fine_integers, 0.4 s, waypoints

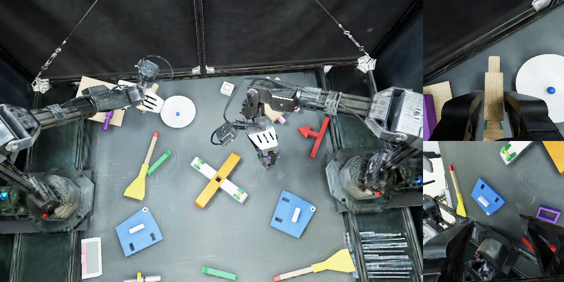R 47 -155 176, -57 -11 -82, 81 11 -58, 67. L 318 188 62, 47 -15 -87, -48 -87 -11, 23. Camera -160 -4 981, 32 -1 -95, -7 -100 -1
4677,-15524,17643,-17492,-20354,6739,6687,31821,18796,6152,29146,-7870,7990,2310

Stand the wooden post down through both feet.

6733,-11516,13279,-14853,-16980,7897,6800,26748,14453,11725,26627,-16929,8787,0
